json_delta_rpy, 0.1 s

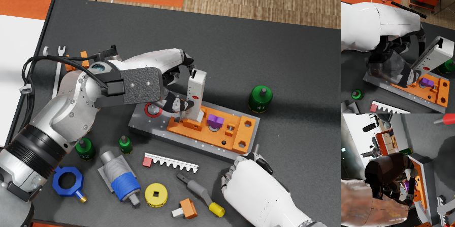R 308 -138 64, 67 -8 -73, 18 98 6, 16, tips 11 87 182, 0 119 180, -11 82 116, -28 85 117, -46 87 119. L 408 -26 133, -12 -69 -72, -99 16 2, 21, tips 6 -83 183, -4 -122 179, -16 -84 118, -33 -83 117, -51 -87 118. Camera 93 -33 765, 40 6 -91, 14 -99 0

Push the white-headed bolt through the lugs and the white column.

{"right": {"position": {"x": 0.1, "y": 14.0, "z": -1.3}, "rotation": {"roll": -4.0, "pitch": 0.4, "yaw": 0.1}, "grip": 0.00}, "left": {"grip": 0.00}}
